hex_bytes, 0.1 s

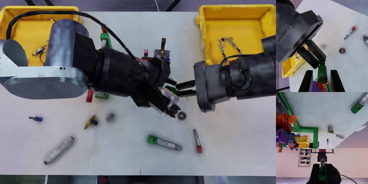R 112 390 121, -78 63 0, -1 0 -100, 8. L 78 376 123, 79 61 0, -43 57 -70, 27. Camera 602, 0 96 29, 100 0 0

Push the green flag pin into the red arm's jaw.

800800800800800800FFF8008008008008008007CC
